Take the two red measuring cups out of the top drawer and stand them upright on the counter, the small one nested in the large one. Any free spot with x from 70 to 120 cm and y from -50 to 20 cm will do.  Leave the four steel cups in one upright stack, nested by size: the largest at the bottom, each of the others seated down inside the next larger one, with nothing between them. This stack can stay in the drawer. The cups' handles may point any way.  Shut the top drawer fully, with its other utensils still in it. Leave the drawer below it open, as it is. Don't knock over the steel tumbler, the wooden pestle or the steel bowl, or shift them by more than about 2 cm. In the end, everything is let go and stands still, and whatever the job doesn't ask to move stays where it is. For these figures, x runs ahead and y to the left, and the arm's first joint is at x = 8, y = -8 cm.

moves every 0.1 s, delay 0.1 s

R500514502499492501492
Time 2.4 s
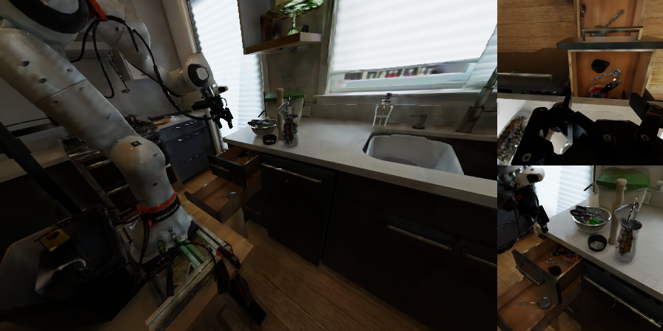C531 R461567460519598504427512568085e398462358

R500529505498484503492
R500542507497477504485
R500549509497474505492
R500551510497473505486
R500550511497472505493
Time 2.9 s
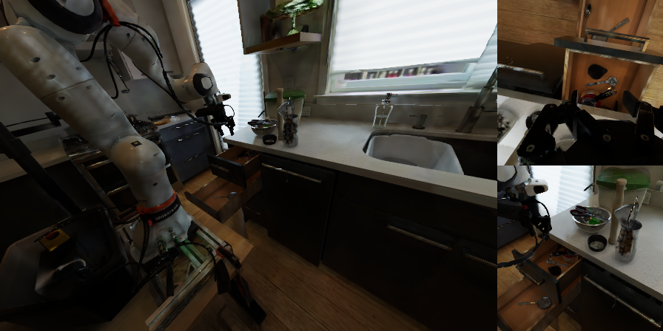C531 R460579462515599504413511548068e402462363

R500549511497472505485
R501549512497471505492
R501549512498471505485
R502549512498472505493
R502548513498472505485
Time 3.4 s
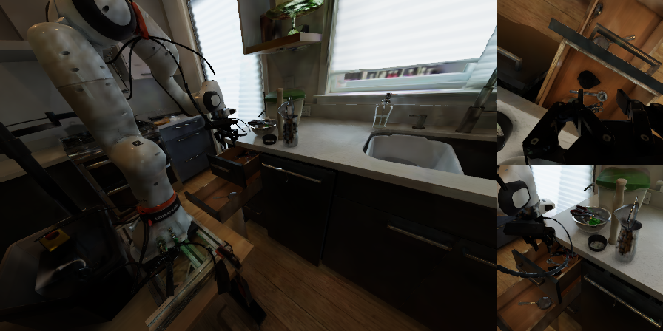C531 R459598464507600503401507515045e413464375

R503548515497472505492
R502546514497472505485
R501544513497472505493
R496533503499479503493
R492523494500487502500
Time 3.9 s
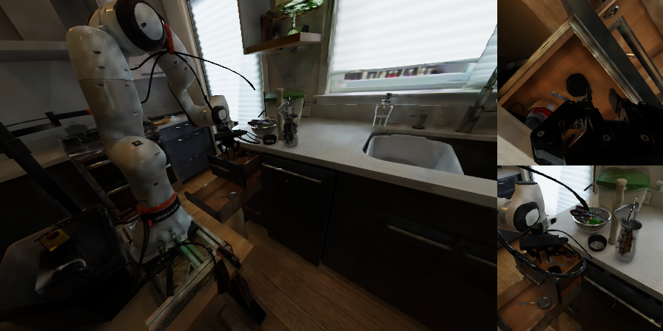C531 R457615466500600499402500482029e421469385

R487511486501493500500
R482502479501496499500
R478498474501497499500
R473495468
R471494464
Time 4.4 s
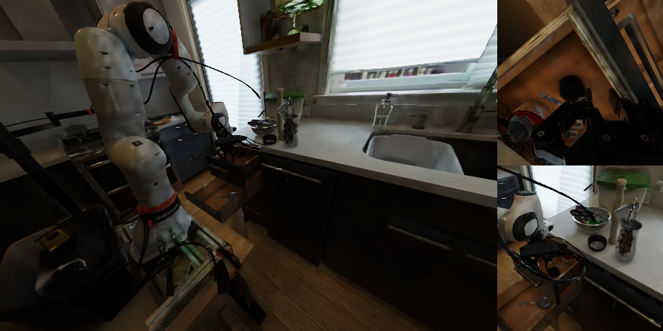C531 R452619461499600500403499477028e422469386

R471493463
R471493463
R471493464
R472493465
R473493466
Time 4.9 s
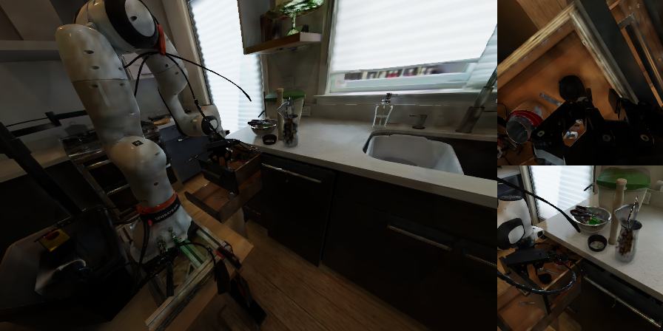C531 R443619450499600499403499477028e416466381

R478493473
R484492479
R500492496502491499500
R515493512502483499500
R526493524502477499500
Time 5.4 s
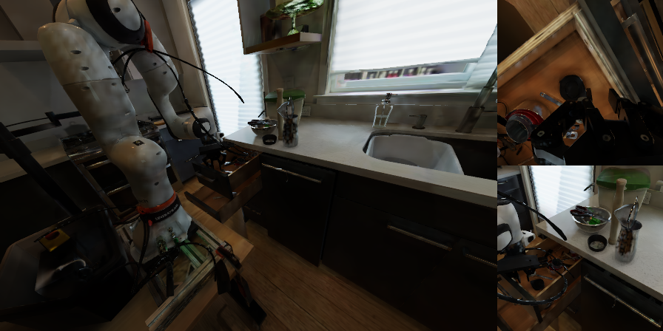C531 R438619444499600498404499471028e412465377

R534495530502474499500
R538499532500473500500
R539502532499472500500
R540504532498472501500
R539504532498471501500
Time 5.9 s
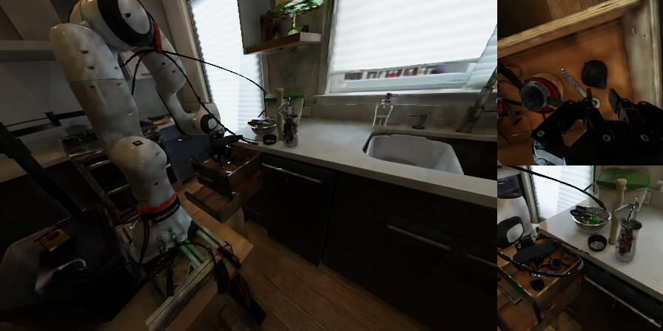C531 R449617455500600501419501442028e417467381

R537504531498473501500
R534504528499476500500
R529503524499479500500
R521503516498485500500
R518502513498488500500
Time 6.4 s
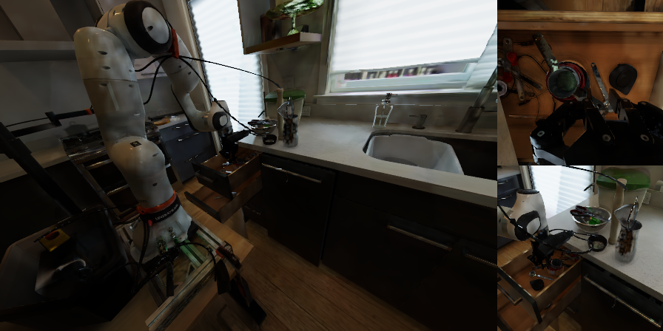C531 R458618465500600501438501422028e424470387

R516500511499489500500
R516499510499490500500
R516499508499491500500
R515499508499491500500
R513500508499491500500
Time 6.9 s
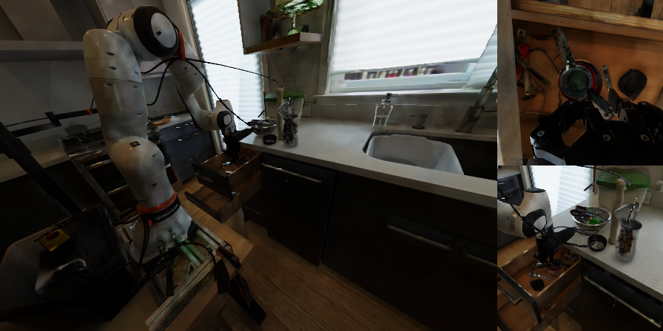C531 R462618468500600501446501416028e427472390

R513500508499492500500
R511500507499493500500
R509499505499495500500
R507499503499496500500
R506499502499497500500
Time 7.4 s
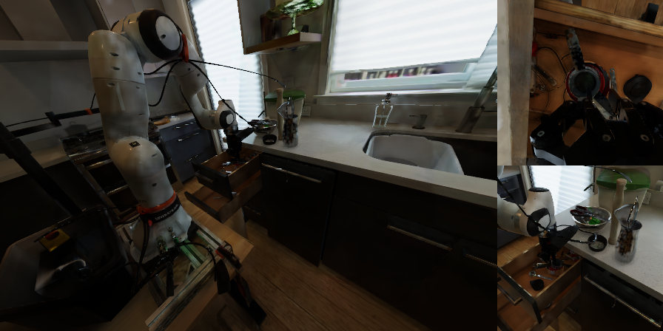C531 R464618470500600501451501413028e429473391

R505499501
R505498501
R504498501
R503499501
hold
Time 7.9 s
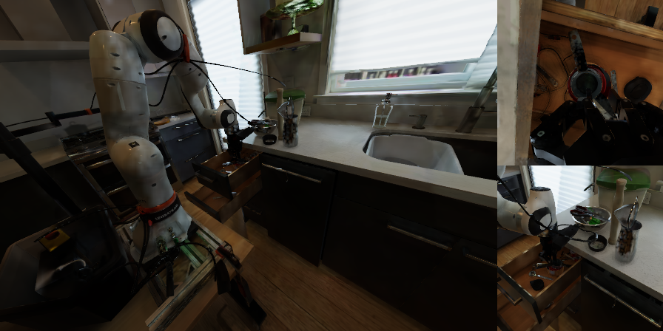C531 R466618470500600500453500412028e430473391

hold
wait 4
R500504500
R500508499
R500512499
R500516500
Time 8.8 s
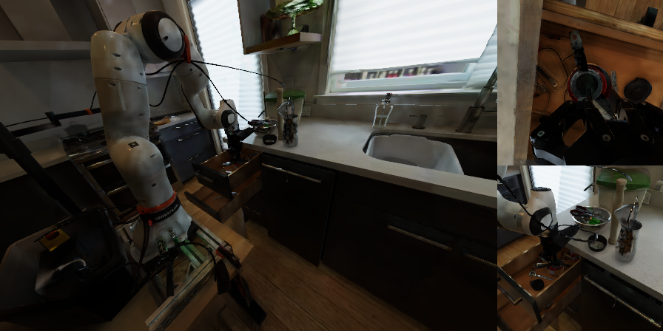C531 R465620470499600499454499411028e431474392

R501517502
R503517503
R504513504
R504511503501502498500
R504509503502503498500
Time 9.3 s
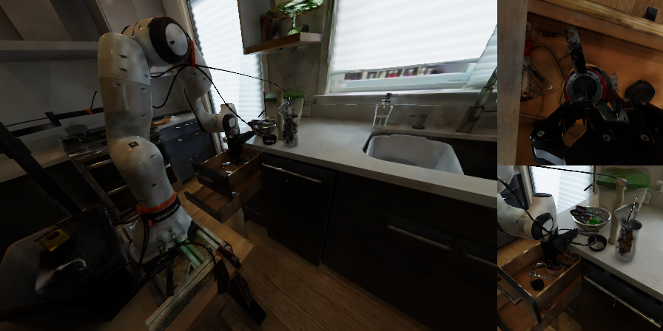C531 R465624469498600498455498411028e433476394

R502507502502503498500
R500506500502503498500
R499505498502502498500
R498504497502502498500
R498505497502502498500
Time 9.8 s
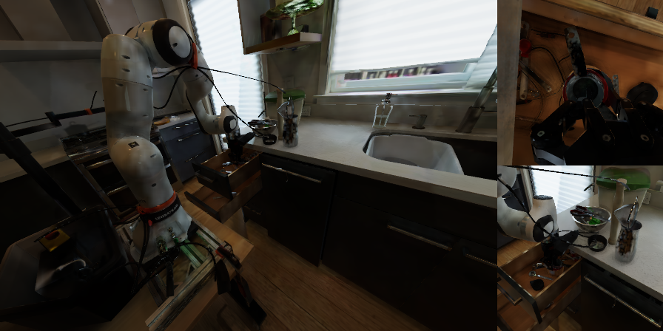C531 R465626469499600498455498411028e434477395

R499506497502503498500
R499505498502503499500
R499504497501503499500
R499504497
R499504497
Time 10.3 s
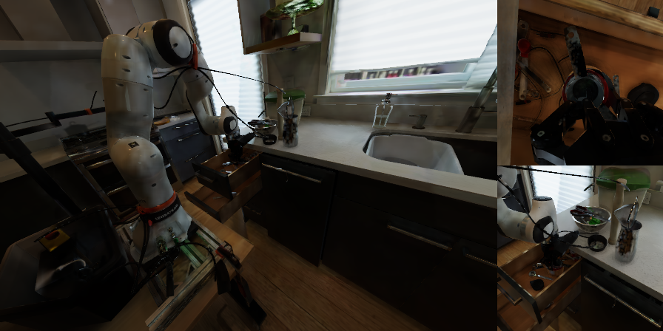C531 R465626469499600499454499411028e434477395

R499504497
R498504497
R498503497
R498503497
R498503497
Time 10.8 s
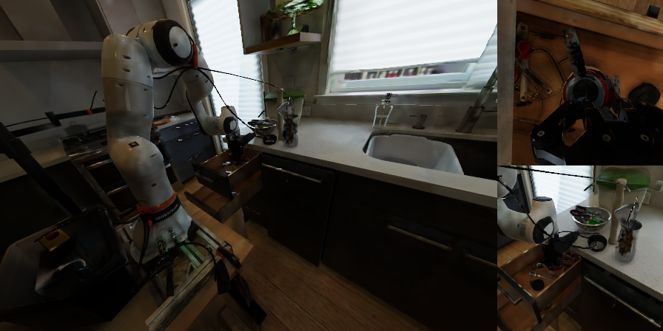C531 R465627469499600499453499412028e434477395

R497503496501500499484
R496503494500500499484
R496503494500500499474
R496504495501500499483
R496504496500500499488
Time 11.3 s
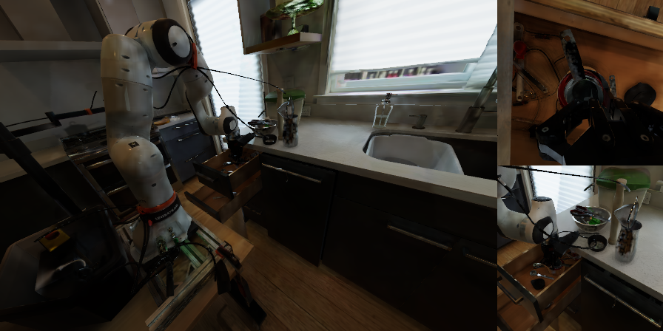C531 R465626468500600500453499412009e434477395

R496504496500500500491
R496499496500500500491
R496494496500500500492
R496481496
R496469496
R496449496
R496431497
